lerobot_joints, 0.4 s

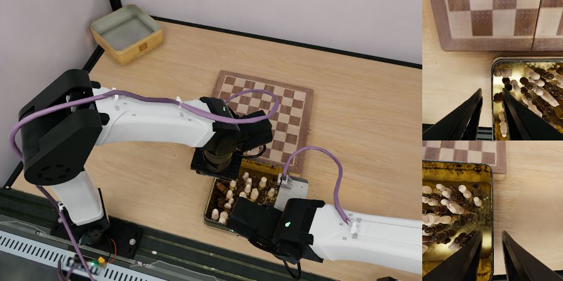R joints 79 86 45 -46 32 77, 134 -88 51, 53 -5 -84, -1 -100 6, 29. L joints -53 97 63 -53 -8 -53, 200 79 54, 15 6 -99, 2 -100 -5, 29. Camera -119 6 725, 51 14 -85, 27 -96 0
{"right_j1.pos": 79.0, "right_j2.pos": 85.6, "right_j3.pos": 45.4, "right_j4.pos": -46.1, "right_j5.pos": 32.1, "right_j6.pos": 77.3, "right_grip.pos": 34, "left_j1.pos": -52.8, "left_j2.pos": 97.1, "left_j3.pos": 63.0, "left_j4.pos": -53.3, "left_j5.pos": -7.8, "left_j6.pos": -53.4, "left_grip.pos": 34}

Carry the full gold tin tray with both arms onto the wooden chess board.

{"right_j1.pos": 78.7, "right_j2.pos": 85.8, "right_j3.pos": 44.7, "right_j4.pos": -45.7, "right_j5.pos": 32.2, "right_j6.pos": 77.0, "right_grip.pos": 35, "left_j1.pos": -52.7, "left_j2.pos": 97.7, "left_j3.pos": 62.4, "left_j4.pos": -52.6, "left_j5.pos": -8.5, "left_j6.pos": -52.3, "left_grip.pos": 35}
